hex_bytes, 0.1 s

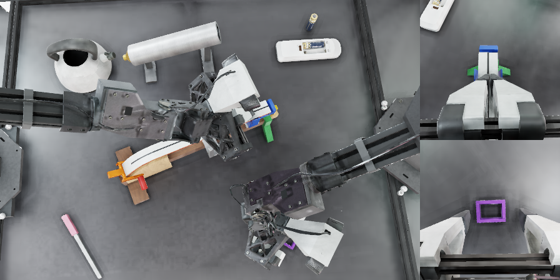R 154 765 4, 38 89 -25, -52 -2 -85, 62. L 73 663 231, 66 70 29, 41 -1 -91, 0. Camera 782, 0 97 26, 100 0 0

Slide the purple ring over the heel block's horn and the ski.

800800800800800800000800800800800800800FFF
